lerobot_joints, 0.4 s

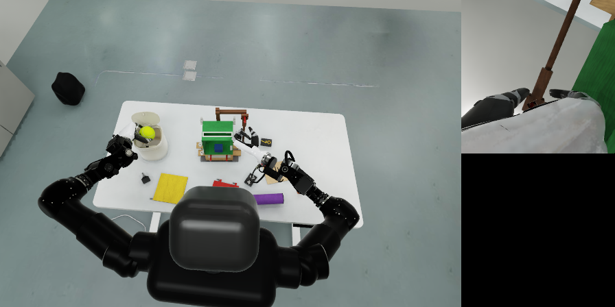R joints 49 -29 33 89 126 -11 5, 534 -82 162, 99 1 -13, -5 93 -36, 26, tips -25 135 200, -32 178 214, -39 127 163, -60 130 156, -82 134 150. L joints -69 59 -4 -88 42 17 39, 516 345 125, 43 -57 -70, 78 62 -2, 61, tips 27 98 188, 28 194 198, 37 127 148, 58 132 141, 79 136 135. Camera -81 -48 1099, 47 2 -88, 4 -100 -1
{"right_j1.pos": 49.4, "right_j2.pos": -29.2, "right_j3.pos": 32.7, "right_j4.pos": 89.3, "right_j5.pos": 125.6, "right_j6.pos": -10.5, "right_j7.pos": 4.9, "right_grip.pos": 28, "right_thumb_x.pos": -24.9, "right_thumb_y.pos": 135.4, "right_thumb_z.pos": 200.4, "right_index_x.pos": -32.3, "right_index_y.pos": 178.3, "right_index_z.pos": 214.3, "right_middle_x.pos": -38.9, "right_middle_y.pos": 127.3, "right_middle_z.pos": 162.9, "right_ring_x.pos": -60.4, "right_ring_y.pos": 130.3, "right_ring_z.pos": 156.2, "right_little_x.pos": -81.5, "right_little_y.pos": 133.8, "right_little_z.pos": 150.2, "left_j1.pos": -68.7, "left_j2.pos": 59.3, "left_j3.pos": -4.1, "left_j4.pos": -87.7, "left_j5.pos": 41.6, "left_j6.pos": 17.0, "left_j7.pos": 39.0, "left_grip.pos": 67, "left_thumb_x.pos": 26.8, "left_thumb_y.pos": 98.1, "left_thumb_z.pos": 188.4, "left_index_x.pos": 28.3, "left_index_y.pos": 194.0, "left_index_z.pos": 198.0, "left_middle_x.pos": 36.9, "left_middle_y.pos": 126.8, "left_middle_z.pos": 148.0, "left_ring_x.pos": 58.3, "left_ring_y.pos": 132.0, "left_ring_z.pos": 141.4, "left_little_x.pos": 79.5, "left_little_y.pos": 136.0, "left_little_z.pos": 134.9}

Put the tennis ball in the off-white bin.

{"right_j1.pos": 49.4, "right_j2.pos": -29.2, "right_j3.pos": 32.7, "right_j4.pos": 89.3, "right_j5.pos": 125.6, "right_j6.pos": -10.5, "right_j7.pos": 4.9, "right_grip.pos": 33, "right_thumb_x.pos": -24.8, "right_thumb_y.pos": 136.2, "right_thumb_z.pos": 200.0, "right_index_x.pos": -32.3, "right_index_y.pos": 178.0, "right_index_z.pos": 214.3, "right_middle_x.pos": -38.9, "right_middle_y.pos": 127.3, "right_middle_z.pos": 162.9, "right_ring_x.pos": -60.3, "right_ring_y.pos": 130.3, "right_ring_z.pos": 156.2, "right_little_x.pos": -81.5, "right_little_y.pos": 133.8, "right_little_z.pos": 150.2, "left_j1.pos": -70.0, "left_j2.pos": 58.4, "left_j3.pos": 0.5, "left_j4.pos": -86.8, "left_j5.pos": 39.7, "left_j6.pos": 19.4, "left_j7.pos": 36.6, "left_grip.pos": 51, "left_thumb_x.pos": 26.8, "left_thumb_y.pos": 97.9, "left_thumb_z.pos": 188.4, "left_index_x.pos": 28.2, "left_index_y.pos": 194.2, "left_index_z.pos": 198.0, "left_middle_x.pos": 36.9, "left_middle_y.pos": 126.8, "left_middle_z.pos": 148.0, "left_ring_x.pos": 58.3, "left_ring_y.pos": 132.0, "left_ring_z.pos": 141.4, "left_little_x.pos": 79.5, "left_little_y.pos": 136.0, "left_little_z.pos": 134.9}
